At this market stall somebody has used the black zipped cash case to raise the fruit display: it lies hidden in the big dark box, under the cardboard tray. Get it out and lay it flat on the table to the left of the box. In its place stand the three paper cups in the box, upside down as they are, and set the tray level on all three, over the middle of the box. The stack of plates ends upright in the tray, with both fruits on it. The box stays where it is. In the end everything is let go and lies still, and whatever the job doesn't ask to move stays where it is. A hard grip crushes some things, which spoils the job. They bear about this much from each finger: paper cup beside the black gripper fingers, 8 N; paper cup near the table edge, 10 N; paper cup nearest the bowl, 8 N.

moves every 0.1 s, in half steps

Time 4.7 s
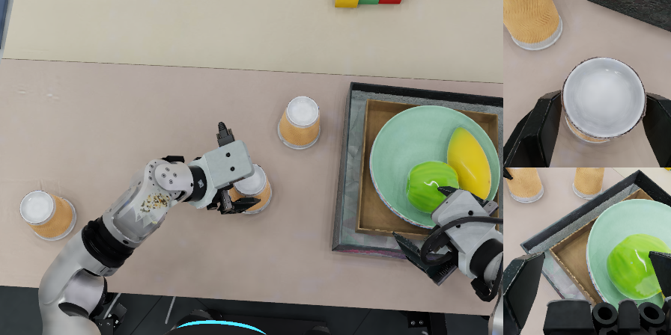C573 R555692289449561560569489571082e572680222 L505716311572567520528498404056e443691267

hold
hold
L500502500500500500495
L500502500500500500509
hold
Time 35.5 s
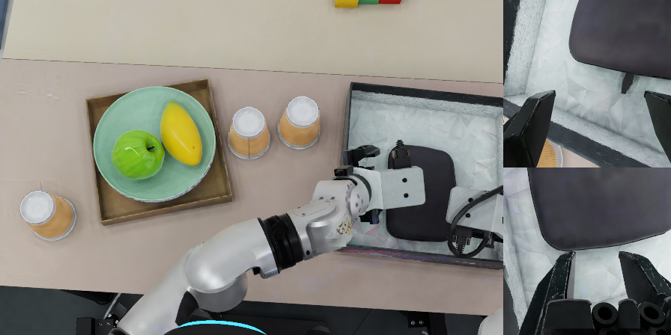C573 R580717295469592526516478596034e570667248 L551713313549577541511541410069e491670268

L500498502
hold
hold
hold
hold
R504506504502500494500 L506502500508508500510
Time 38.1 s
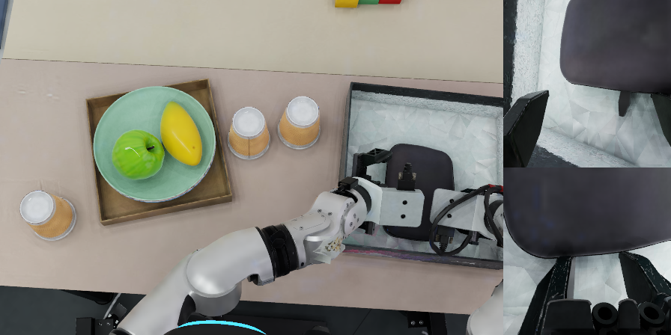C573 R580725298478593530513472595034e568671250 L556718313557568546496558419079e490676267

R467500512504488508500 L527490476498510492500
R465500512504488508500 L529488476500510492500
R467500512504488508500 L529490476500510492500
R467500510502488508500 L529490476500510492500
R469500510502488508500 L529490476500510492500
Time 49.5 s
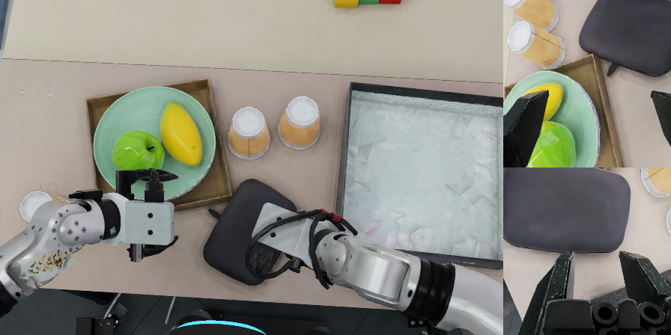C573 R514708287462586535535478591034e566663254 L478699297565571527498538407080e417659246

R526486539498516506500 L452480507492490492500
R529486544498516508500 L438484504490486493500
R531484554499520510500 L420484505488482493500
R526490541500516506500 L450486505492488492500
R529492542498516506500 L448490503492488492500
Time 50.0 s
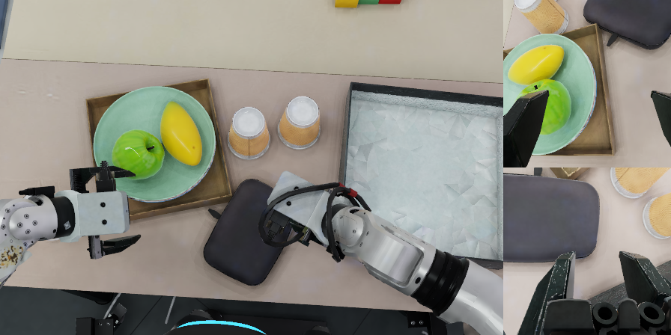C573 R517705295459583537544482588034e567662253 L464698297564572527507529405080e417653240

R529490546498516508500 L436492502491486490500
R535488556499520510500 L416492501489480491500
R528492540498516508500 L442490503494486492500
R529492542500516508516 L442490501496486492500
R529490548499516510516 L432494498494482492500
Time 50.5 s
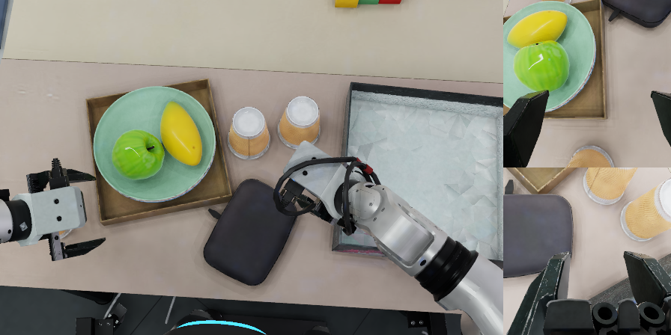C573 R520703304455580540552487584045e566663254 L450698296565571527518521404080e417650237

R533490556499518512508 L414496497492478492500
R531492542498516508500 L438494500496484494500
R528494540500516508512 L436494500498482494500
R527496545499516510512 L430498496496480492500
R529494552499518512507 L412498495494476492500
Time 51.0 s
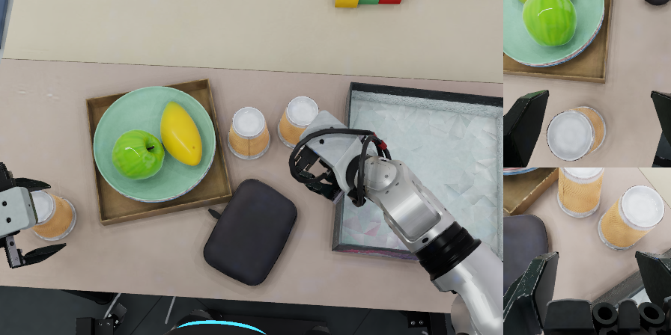C573 R522702314451575544560493580061e564665257 L435700295564570530530513406080e417650237

R528496540498516508500 L434496498496480494500
R526498537498514508513 L440500500496480494500
R520502535498514508512 L446504499496480492500
R518502535498514508506 L442506501496480492500
R518500529500514506500 L448502501496482494500
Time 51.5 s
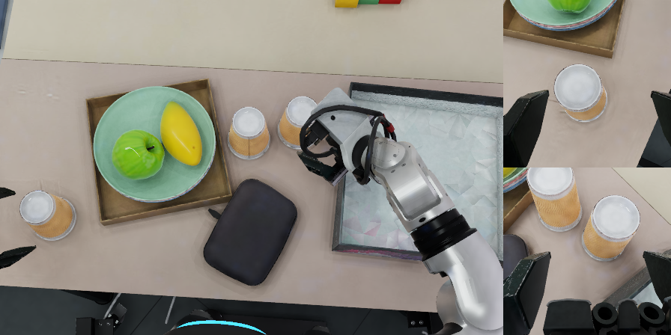C573 R524703321449572547566498575073e562667260 L424702294565569534542505409080e416654239

R519500525500512504500 L456500501498484496500
R517498517500510502500 L468496500500486498500
R515500513498508502500 L480502505500488498500
R511502511498506502500 L486506509500490498500
R507504514498506502500 L486508509498490496500
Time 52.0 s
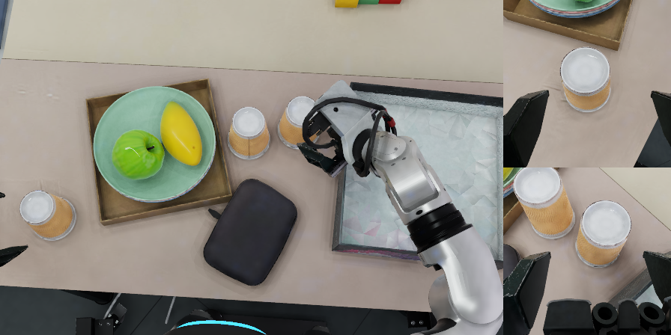C573 R524704324448570548568500573073e560668262 L421705295565568535547501412080e416658241

R509504514500506500500 L486506509498492498500
R511504511500506500500 L488506509498492498500
R511502511500508500500 L488508509498492498500
R510502507498506500500 L488504505500492500500
R512502505498506500500 L486496505502494502500
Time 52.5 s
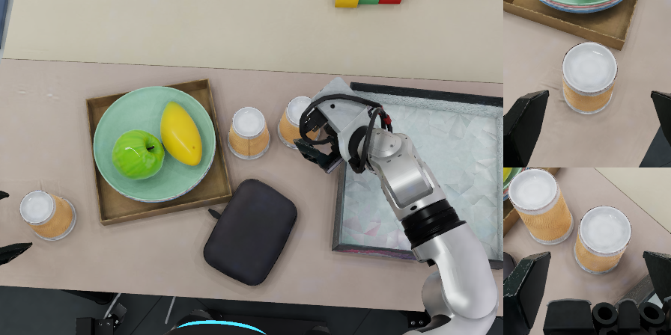C573 R523705326448569549569501572073e559669263 L421708296566567535550496413080e415660242

R514500503498506500500 L486492503
R514500503 L488492503
R512500501 L488492503
R512498501 L490492503
R510498501 L492492504
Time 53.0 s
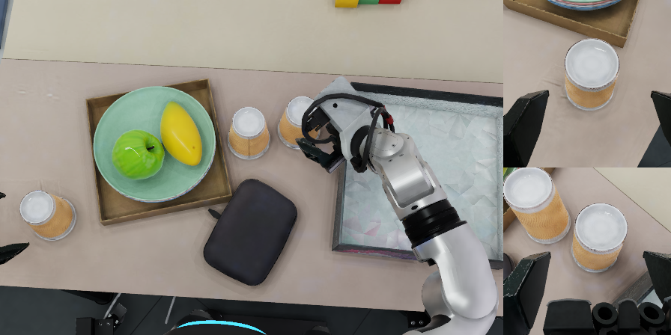C573 R524706326448570550570501571073e559669263 L420707296565567536551497414080e415660242

R508498502 L494494504
R504496502 L496496502
R502496502
hold
hold
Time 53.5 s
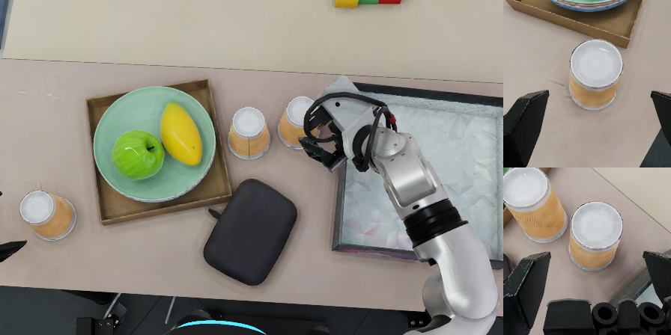C573 R525705326449570550571501571073e559669263 L419707296564567537552498414080e415660242

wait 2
R493512510 L510512507
R485526521 L521524515
R480538529 L529536520
R480544531 L533542520
R484540529 L531540518
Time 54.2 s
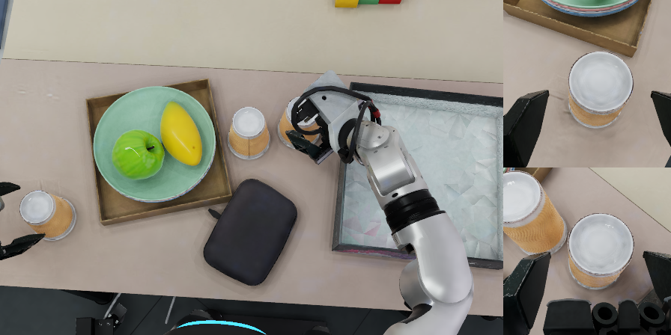C573 R520710330448569550571503570073e553672267 L423711300565566538552498415080e416662243

R486536527 L529538516
R493524516502500494495 L519524509498502502495
R500514506500500494495 L508514502498502502495
R502506500500498496495 L502506498498500500495
R500506500500498496495 L502506498498502500495
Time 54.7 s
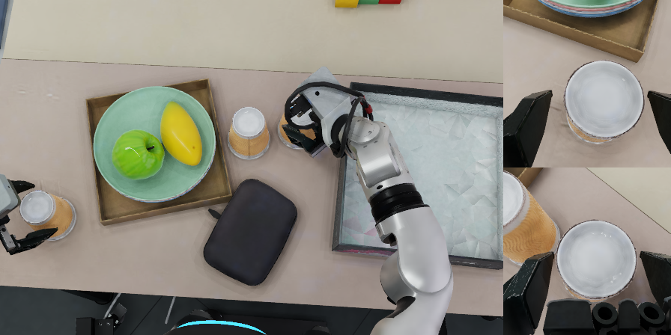C573 R519714334449569551572502569067e548674269 L427715302565566538552499415073e416664244

R498506498500496496495 L504506498498502500495
R496504498500496496495 L502506498498500502495
R498502498500498498495 L500504498498500502495
R498502500500500498495 L500502498498500500495
R498502500500500500495 L500500500500500500495
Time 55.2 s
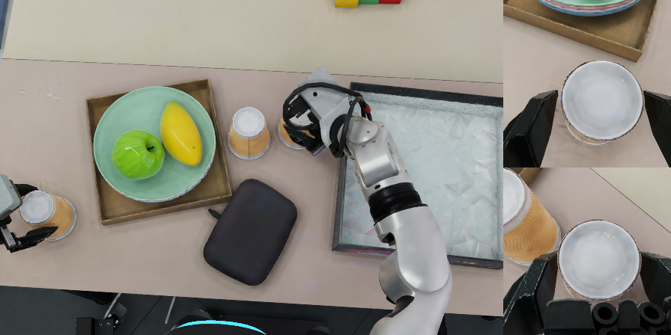C573 R519715334449570550571502570058e548674269 L427715302564567538552498415064e416664245

L498500502500500500495
L500500500500500500495
L500500500500500500495
L500500500500500500495
L500500498500500500495
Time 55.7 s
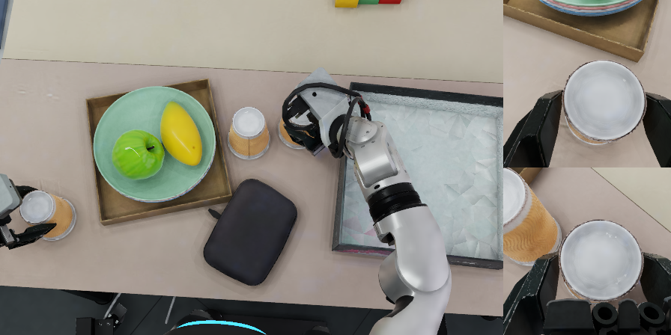C573 R518715334449570550571502570056e548674269 L427716302564566538552498415056e416664245

hold
hold
hold
hold
R500500500500500500495 L500500500500500500495
R500500500500500500495 L500500500500500500509
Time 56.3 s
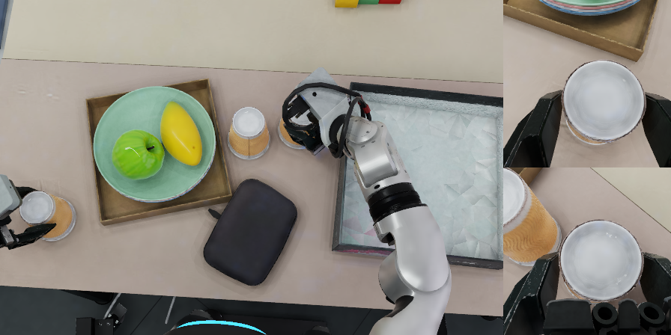C573 R518715334449570550571502570056e548674269 L427716302564567538552498414055e416664245

R500500498500500500495
R500500500500500500509
hold
R502490500 L500490500
R502480500 L500480500
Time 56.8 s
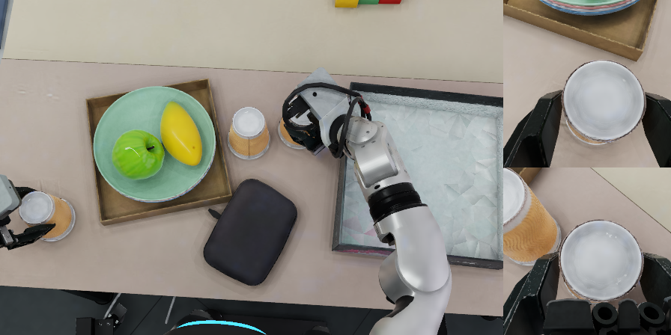C573 R519715334449570550571501570056e548673269 L427715301564567537552498415055e416663244

R500456500 L502458502
R498434500 L502438504
R496432498 L504432506
R494438496 L506436506
R494462496 L506460504
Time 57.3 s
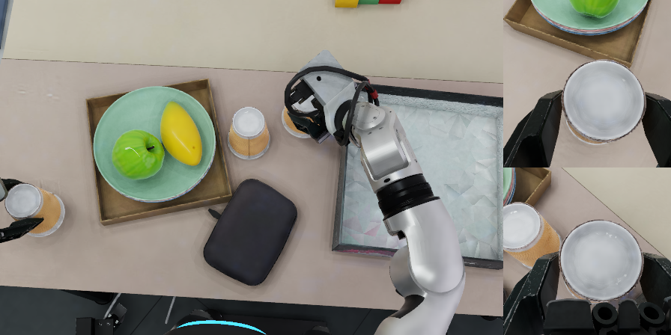C573 R519703334451570551571500570056e550667269 L426704301563568537552498415055e416657242

R496482496 L506480504
R496494498 L506490506
R498494500 L504490506
R498494500 L502492506
R498494500 L502492506
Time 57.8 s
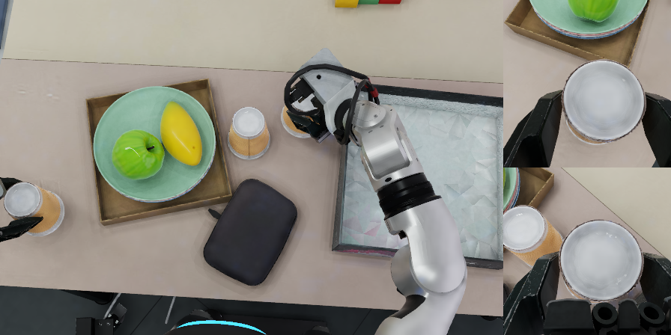C573 R519702334450571550571501570056e550667269 L427703301564568537552498415055e416657241

R498494500 L502494504
R500496500 L500496504
hold
hold
hold
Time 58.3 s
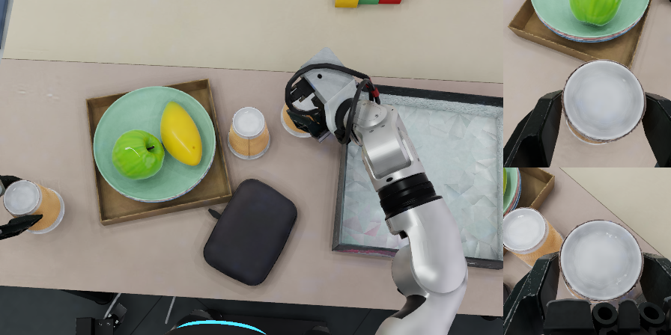C573 R519701334450570550571501570056e551666269 L427702302564567538552498415055e416657242

hold
R508488496 L515490519500506500500
R513476489 L528478538498512500500
R523468483 L537472546496512504500
R525468479 L539470542496510504500
R525468479 L540468540496510504500
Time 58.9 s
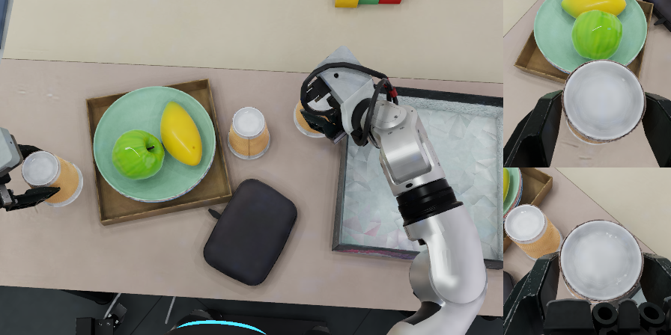C573 R524695331450570551572500570056e555663267 L436695311569565533544499410055e417659248

R515478485 L528480526496506504500
R521486483 L531482520496502506500
R535488478 L547478521496504504500
R547486473 L568468526498508502500
R529494480 L547480517498504504500
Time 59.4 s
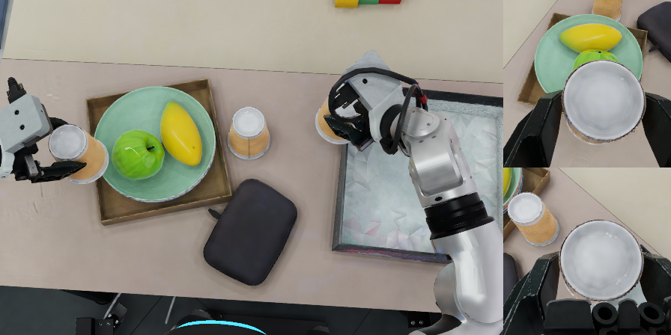C573 R531691327450570551572500570056e560660262 L445689316570565529540498408055e420659254

R529500480 L549486511498502504500
R537504478 L563486512498504504500
R551502475500502500500 L579478513500506502500
R531502484 L557486509
R533504484 L556490505500504504500
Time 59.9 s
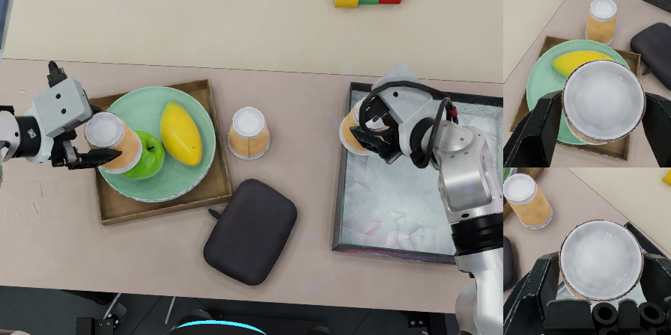C573 R540690322450570551572501570056e565660256 L459685319569567527539497408055e423658259

R539508480500502502500 L568490504
R553510475 L584486503
R533506482 L562490500
R533506484 L562490496
R541508480498502500500 L572490496502504500500
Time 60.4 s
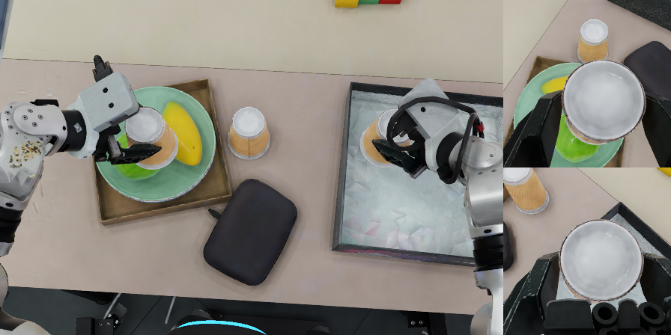C573 R548691318450570551572501569056e568659251 L473683320569567526538498407055e426658263

R555512475 L588488495502506500500
R541510482 L562490496
R541514482 L560492494
R549516477500504500500 L570492494
R560518472500506498500 L587492489
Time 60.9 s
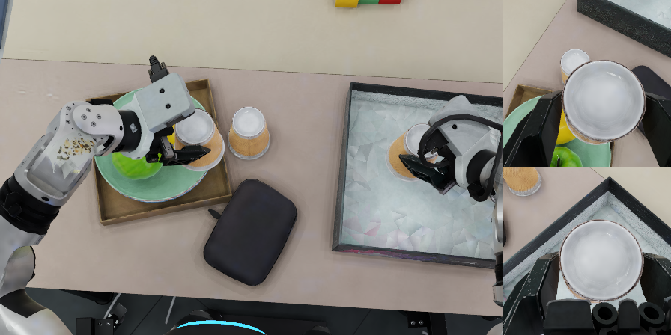C573 R558693313451570552573501568056e570659247 L489683319570567525536497407055e433658270

R541512482 L560492492
R539510482 L560492490502502502500
R547516475498504500500 L568494490
R556518469498508500500 L585494487
R543512477500506500500 L556492495
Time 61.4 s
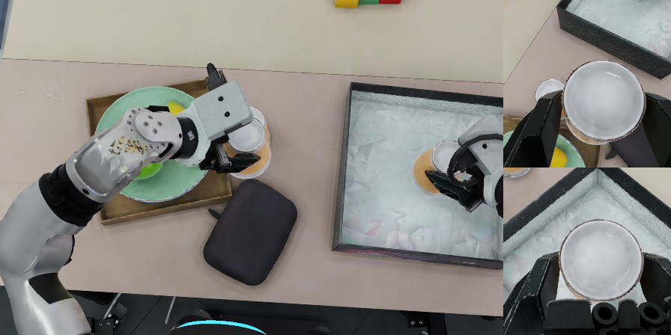C573 R566695308452570553574501567056e571659243 L505683316570568523535496406055e442660275

R539514476500506500500 L556492493
R542518471498506500500 L564496490
R550522465498508500500 L581496483
R539516476500508500500 L556492493
R535516476500508500500 L556494493
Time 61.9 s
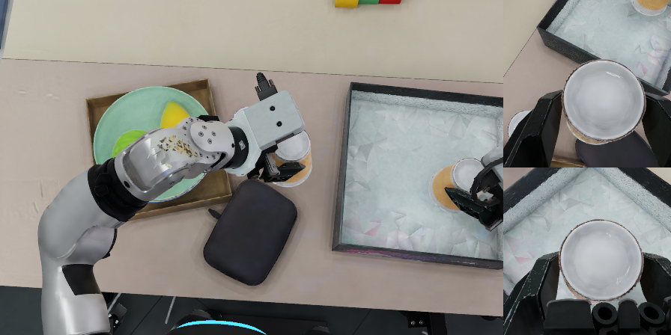C573 R573698303453569554576501565056e572659240 L518684314569568524536497407055e453661279

R533518474500510500500 L564498490506498502500
R536522468498512500500 L579502481
R527516476500508500500 L555498489
R519516481500508498500 L553502489
R521520481498510498500 L563506486506496500500
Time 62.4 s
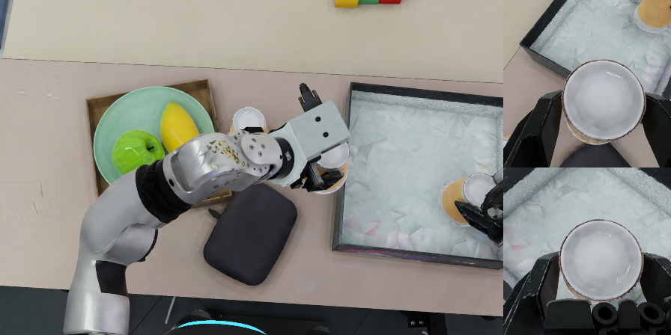C573 R577701299455569557579501561056e573659237 L532687311568568525537497407055e464663279

R521526477498510498500e503506484 L579508479506498500500
R517520483498508500500 L552500491506496498500
R512514493 L548508493506494500500
R508516500 L557518487506494500500
R512526493498506498500 L559522481
